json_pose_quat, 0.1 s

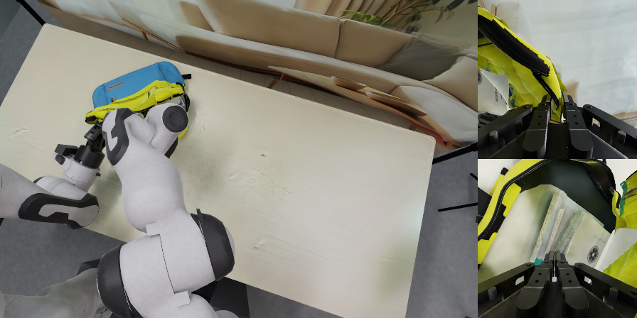R 598 228 50, 18 53 -83, 27 78 56, 1. L 527 293 186, 96 -19 19, -21 -8 97, 13. Camera 324 -178 1003, 23 7 -97, 28 -96 0
{"right": {"position": [0.598, 0.228, 0.050], "rotation": [0.045, 0.157, 0.943, 0.289], "gripper": 0.001}, "left": {"position": [0.527, 0.293, 0.186], "rotation": [0.568, 0.512, 0.374, 0.525], "gripper": 0.013}}

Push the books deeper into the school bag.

{"right": {"position": [0.596, 0.234, 0.042], "rotation": [0.042, 0.157, 0.944, 0.286], "gripper": 0.000}, "left": {"position": [0.527, 0.289, 0.185], "rotation": [0.569, 0.514, 0.374, 0.522], "gripper": 0.000}}
